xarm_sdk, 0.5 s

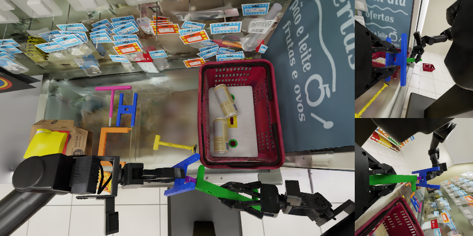R 191 -70 240, 8 96 -27, 90 -18 -39, 29. L 255 66 321, -3 -85 -53, -24 52 -82, 44. Camera 296 -6 882, 24 12 -96, -1 -99 -13
right.set_servo_cartesian([191.4, -70.4, 239.5, -124.1, -61.5, 26.2])
right.set_gripper_position(237)
left.set_servo_cartesian([255.1, 65.9, 321.1, -123.1, -12.5, -173.7])
left.set_gripper_position(361)

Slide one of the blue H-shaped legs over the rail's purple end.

right.set_servo_cartesian([191.6, -70.4, 239.6, -124.1, -61.6, 26.2])
right.set_gripper_position(0)
left.set_servo_cartesian([250.1, 58.8, 314.6, -123.2, -12.5, -173.8])
left.set_gripper_position(0)
